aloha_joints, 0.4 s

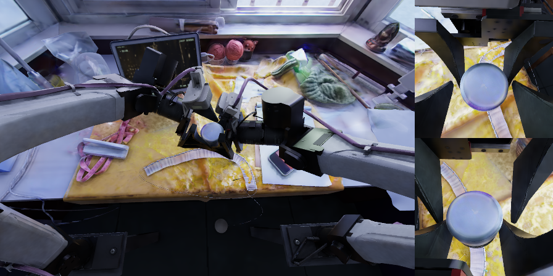R joints 36 86 40 19 -34 -16, 271 -26 112, 27 88 -38, 95 -30 0, 63. L joints -34 107 75 -19 64 46, 275 -23 138, -27 -90 -34, -96 27 3, 86. Camera 55 4 547, 44 -3 -90, -4 -100 2
[-0.589, 1.860, 1.303, -0.331, 1.117, 0.807, 0.99, 0.627, 1.506, 0.707, 0.329, -0.591, -0.271, 0.72]

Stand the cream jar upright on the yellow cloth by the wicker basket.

[-0.581, 1.846, 1.307, -0.361, 1.141, 0.838, 0.99, 0.627, 1.506, 0.707, 0.330, -0.596, -0.269, 0.25]
